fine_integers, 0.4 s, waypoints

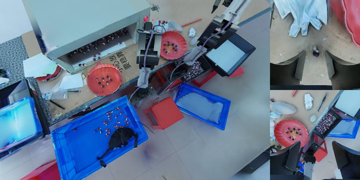R 127 -416 316, 28 -38 -88, -80 -60 0, 87. L 278 -48 20, 20 -35 -92, -87 -48 0, 52. Camera -130 302 798, 22 -13 -97, -50 -86 0
12672,-41606,31583,25519,-12792,6341,8700,27795,-4757,2046,24898,-14681,5237,5214

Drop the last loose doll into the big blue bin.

12679,-41627,31591,25512,-12787,6344,8700,27376,-4766,1953,24949,-14678,5144,5246
